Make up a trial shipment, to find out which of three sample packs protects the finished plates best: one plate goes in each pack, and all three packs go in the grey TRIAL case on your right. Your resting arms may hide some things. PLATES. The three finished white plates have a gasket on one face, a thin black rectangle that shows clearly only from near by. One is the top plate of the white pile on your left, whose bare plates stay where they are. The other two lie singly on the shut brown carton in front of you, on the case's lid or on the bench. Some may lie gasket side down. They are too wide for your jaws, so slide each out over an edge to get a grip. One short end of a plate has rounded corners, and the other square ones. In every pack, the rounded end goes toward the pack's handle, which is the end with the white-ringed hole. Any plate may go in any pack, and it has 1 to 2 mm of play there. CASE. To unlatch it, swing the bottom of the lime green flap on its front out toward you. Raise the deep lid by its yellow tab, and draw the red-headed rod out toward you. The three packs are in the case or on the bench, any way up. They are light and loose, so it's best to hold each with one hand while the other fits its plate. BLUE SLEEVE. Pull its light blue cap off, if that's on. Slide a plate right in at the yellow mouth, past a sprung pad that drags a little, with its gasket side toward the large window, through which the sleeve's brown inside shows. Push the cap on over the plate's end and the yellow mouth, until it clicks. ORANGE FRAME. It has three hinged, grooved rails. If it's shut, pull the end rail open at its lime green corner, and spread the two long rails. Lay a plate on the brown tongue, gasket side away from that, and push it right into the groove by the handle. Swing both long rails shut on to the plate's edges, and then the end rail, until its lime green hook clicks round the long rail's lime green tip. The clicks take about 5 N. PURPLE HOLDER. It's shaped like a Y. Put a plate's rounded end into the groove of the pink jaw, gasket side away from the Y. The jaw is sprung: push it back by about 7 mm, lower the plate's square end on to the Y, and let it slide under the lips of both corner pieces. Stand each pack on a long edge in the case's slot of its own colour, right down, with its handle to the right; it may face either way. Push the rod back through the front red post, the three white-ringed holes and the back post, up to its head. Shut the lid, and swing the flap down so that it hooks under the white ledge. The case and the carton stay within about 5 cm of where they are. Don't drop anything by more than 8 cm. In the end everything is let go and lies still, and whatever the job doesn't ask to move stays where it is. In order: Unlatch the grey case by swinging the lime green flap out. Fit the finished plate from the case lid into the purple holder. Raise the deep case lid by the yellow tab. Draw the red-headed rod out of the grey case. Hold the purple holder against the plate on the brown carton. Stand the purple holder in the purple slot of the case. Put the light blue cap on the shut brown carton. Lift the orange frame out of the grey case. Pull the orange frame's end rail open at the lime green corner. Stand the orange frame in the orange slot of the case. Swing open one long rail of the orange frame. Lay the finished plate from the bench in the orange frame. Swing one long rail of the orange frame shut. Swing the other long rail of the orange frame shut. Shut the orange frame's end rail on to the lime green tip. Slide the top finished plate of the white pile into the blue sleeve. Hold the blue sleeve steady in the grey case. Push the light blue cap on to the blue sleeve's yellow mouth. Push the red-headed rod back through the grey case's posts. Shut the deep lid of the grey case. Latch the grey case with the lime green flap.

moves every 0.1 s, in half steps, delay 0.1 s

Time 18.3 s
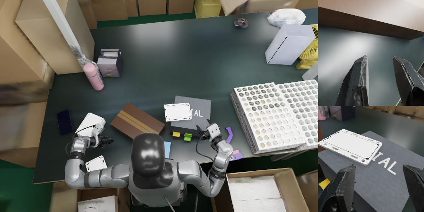C561 R548726350454524585586488550055e554736273 L429752336564570533575455452029e409705279

R495494470510506496500 L509486522504498496500
R499492480510506496500 L505488518
R497498482506508496500 L505488518504498498500
R493504482502508498500e482492463 L507486522504498496500
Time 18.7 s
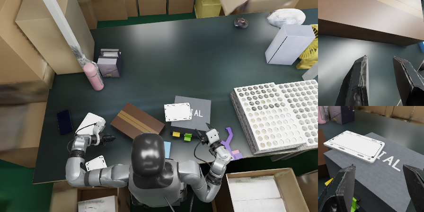C561 R546726345455520587587487547055e549737267 L431751338566567533573452452029e409706281

R493510478500510498500e476490457 L509482526506498496500
R487510477500510500500 L509484524504498496500
R487508477502510500500 L509486522504498496500
R489508479502510498500 L507486522504498496500
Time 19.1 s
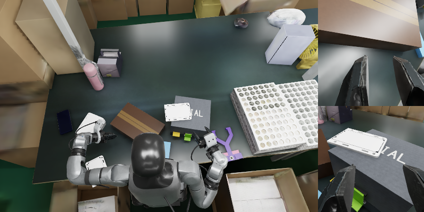C561 R544729341460520589590490543055e544737261 L433749341568564534572449452029e409707284

R493514484498510496500 L511484525504496494500
R493520488494512496500e481484467 L513480531506496492500
R490522490492512496500e485480467 L517478533506496490500
R488522489492512498500 L515480533504498492500
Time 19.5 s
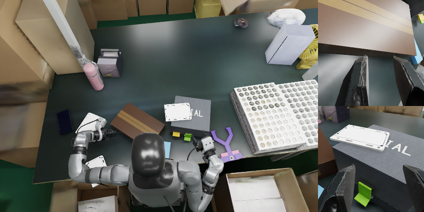C561 R542732338464522591592493538055e538736257 L436748345572560536569445453029e410709286

R490516494494510498500 L511482527504498494500
R494516494494510496500 L511482527502498494500
R496516496492508496500 L513482527502498494500
R496516496492508496500e511472474 L515478533504498492500
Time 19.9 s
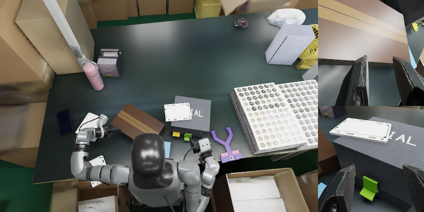C561 R540736337469527591594497533055e535734253 L440746349575555536566441454029e410712290

R492512496494506496500 L515482531504496492500
R486506497496506498500 L515482531504496492500
R488504499498508498500e527460475 L515478533504496492500
R488498499 L509478524504498494500
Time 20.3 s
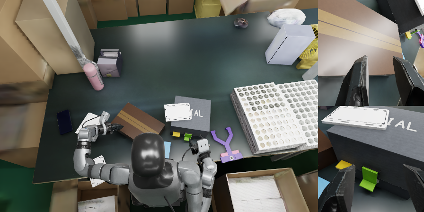C561 R540741336474534590596498528055e537730250 L443744353579550537562436455029e412714294

R490496502502504500500 L509480524504498494500
R494500502498504498500 L513480527502498492500
R494504500496504496500e530472493 L521476531504498490500
R492504500496504498500 L519478531502498490500
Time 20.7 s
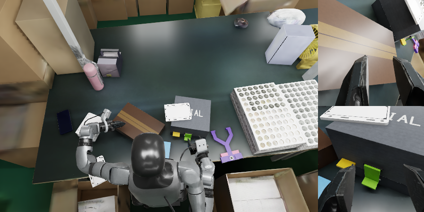C561 R539743336476537590597499526055e541726248 L446742356581545537558432456029e413716298

R492500502498506500500 L517478531502498490500
R494502502496508498500e528476499 L519478533502498490500
R492504500496506498500 L519478531502498490500
R490502502498506500500 L519480529502498490500
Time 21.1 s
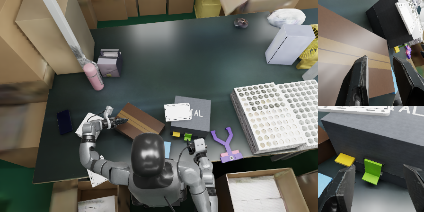C561 R538746336479542589597499523055e547722248 L450741361584539537552426457029e416717302

R494500504498506500500 L519478529502498492500
R492502504496504498500 L521480531500498492500
R492502502496506500500 L523478531500498490500
R492502502498506500500 L523480529500498490500
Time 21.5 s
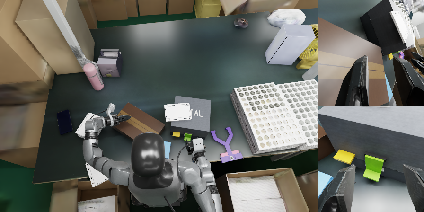C561 R538749336483546587598500519055e551720249 L455739365587532536546421460029e419718307

R492502502498506500500 L521480529500498490500
R492500502498504498500e520492511 L517478527502500492500
R492502504496504498500e525492517 L519480525502500492500
R492504506494506500500 L523480523500500492500
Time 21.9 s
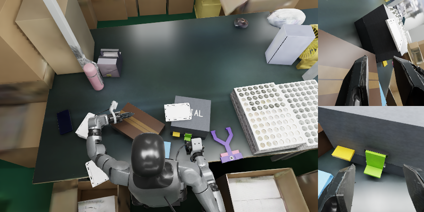C561 R537751336485550586599501517055e554720251 L458738368589528536541417463029e421719311

R494508508492508500500 L527480523500500490500
R494512506490508500500 L529478525500500490500
R494512506490508498500 L527478525501498488500
R496512504490508498500 L529478525499500488500
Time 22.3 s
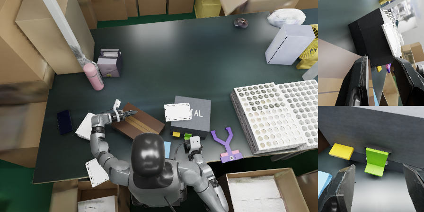C561 R536754337489555583599502512055e557722256 L463738371591522535535413466029e425719314

R496514504490508498500 L531478523499500488500
R496514504490508498500e515508529 L531480519498500490500
R498518504490508498500e517508531 L531482515496500490500
R500522502486510497500 L533476518499500488500
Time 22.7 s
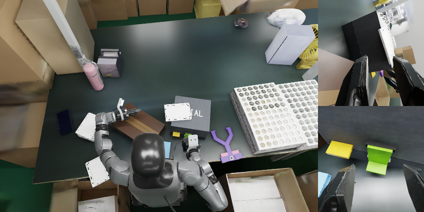C561 R535757338492561579600502509055e558725261 L468738373592517534528408472029e429720317

R504524504486512497500 L535476520499500488500
R504522502486510497500 L531476517500500490500
R506520500490510498500 L531478513498502492500
R506516500492508498500 L532480509498502492500
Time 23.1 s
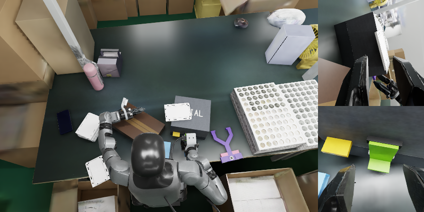C561 R534761339496567575600502505055e559728266 L474738375593512534521405477029e432721320

R506514502494508498500e507502518 L536480508498502490500
R506512504492508498500e509502520 L538480508498500490500
R506512504494510498500 L536484506496500490500
R506510504494510498500 L536482506496502490500
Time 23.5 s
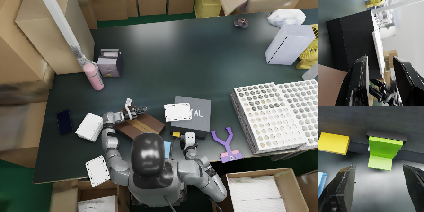C561 R533764340498570571600501502055e560729269 L479739375594509533515403483029e435723321

R508508500496508498500 L526478507500502494500
R508504502 L524484503500502496500
R508500502 L528482501500502496500
R508498502 L534484498498502494500
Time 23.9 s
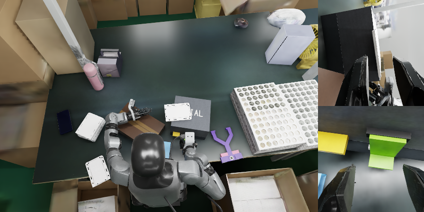C561 R533765340499572569600501500055e559731271 L484740374594506532511401489029e437724321

R508496502e510490504 L534484498498502494500
R508496502e512490505 L530482497500502494500
R506496502 L528480499502502496500
L526480499502502496500
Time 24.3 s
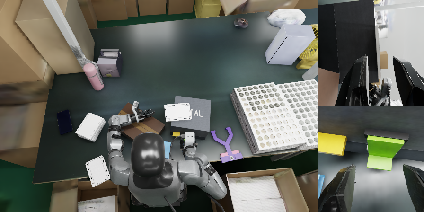C561 R534765340500572570600501499055e560730272 L489742372595505532507400495029e440728320

L524480501502502496500
L522482501
L516480503506502498500
L514480501506502498500
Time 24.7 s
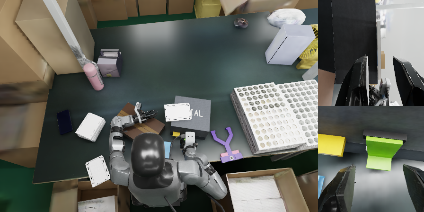C561 R534765340501572570600501498055e560730272 L492742371595504531505400498029e441730319

L514480501504502498500
L516480501
L516480501504502498500
L516482501
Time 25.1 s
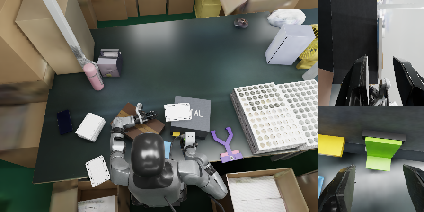C561 R534765340501571570600501498055e561729272 L493743370595503531503400501029e442731318

Re510492506 L516482501506502498500
Re510490506 L514482501506502498500
L514482501
L514480503506502500500
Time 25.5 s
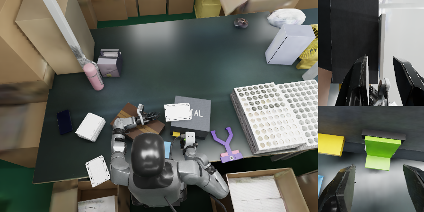C561 R534765340501572570600500498055e562728272 L495744369595503530502400502029e443732317

L514480503
L514482503504502500500
L514482501
L514482501
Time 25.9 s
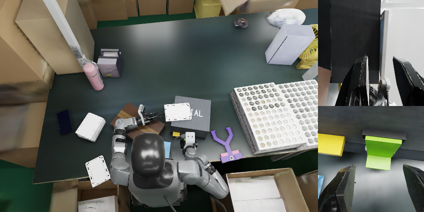C561 R534765340501572570600501498055e562728272 L497744369595503530502400504029e444733317

L514480501506502498500
L512480503506502498500
L508478504508502500500
L506480506508502500500
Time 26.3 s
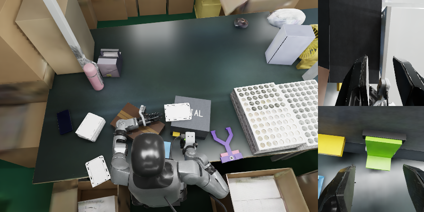C561 R534765340501572570600501498055e562728272 L498744368595502530501400505029e444734316

L506480506508502500500
L506480506508502500500
L506482506508502502500
L504484504506500502500
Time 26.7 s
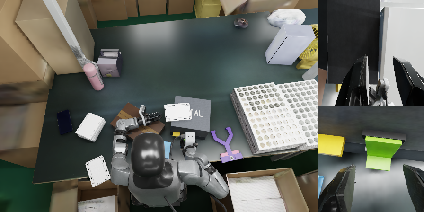C561 R534765340501572570600501498055e562728272 L498743368596502530500400504029e445734317

L502490502
L502490502
hold
hold
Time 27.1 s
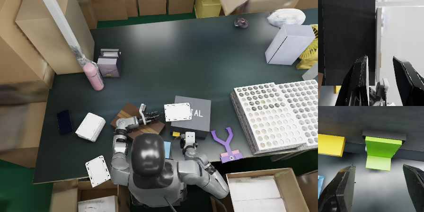C561 R534765340501572570600501498055e562728272 L498742369596502529501400502029e445734317

hold
hold
hold
R502510504 L512502503
R502518508 L522502507
